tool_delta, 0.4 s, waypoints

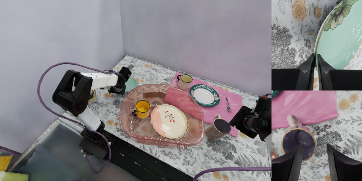R 488 566 253, 41 76 50, 74 4 -67, 44. L -95 665 543, -24 85 46, 13 -44 89, 4. Camera 726, 0 77 64, 100 -1 0

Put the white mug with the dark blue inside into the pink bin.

R500500500500500500501 L512553402482491500496
